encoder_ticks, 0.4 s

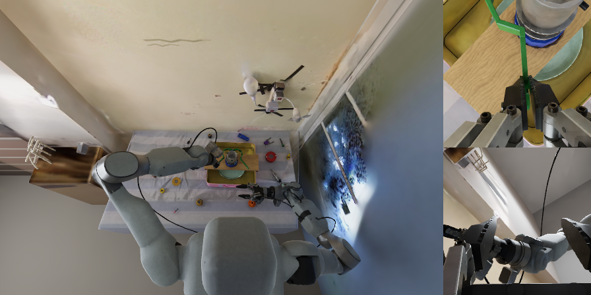R joints -61 43 2 91 -117 8 74, 313 -48 189, -1 98 20, -84 -12 53, 66. L joints -60 -61 112 -108 -125 27 -11, 481 66 158, 24 -25 -94, -70 -71 1, 5. Camera 36 25 1293, 43 1 -90, 0 -100 -1
1349,2533,2067,3084,711,2143,2886,66,1361,1352,3327,820,625,2351,1926,5

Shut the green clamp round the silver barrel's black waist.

1349,2533,2067,3084,711,2143,2886,67,1384,1326,3349,826,624,2310,1921,0
